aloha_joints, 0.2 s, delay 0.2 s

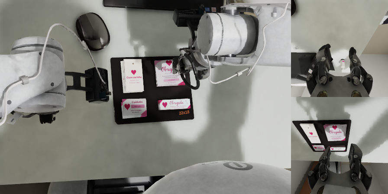R joints 22 -73 -44 -98 71 47 21, 356 -85 88, 0 0 -100, 5 -100 0, 60. L joints -15 -25 33 -128 26 -21 -63, 268 250 133, 0 0 -100, -100 -5 0, 54. Camera 152 198 873, 16 -21 -96, -4 -98 21
[-0.253, -0.440, 0.583, -2.235, 0.448, -0.359, -1.106, 0.45, 0.379, -1.278, -0.776, -1.711, 1.243, 0.825, 0.373, 0.50]

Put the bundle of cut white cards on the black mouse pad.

[-0.253, -0.440, 0.583, -2.235, 0.448, -0.359, -1.106, 0.45, 0.581, -1.082, -0.974, -1.860, 1.129, 0.685, 0.462, 0.49]
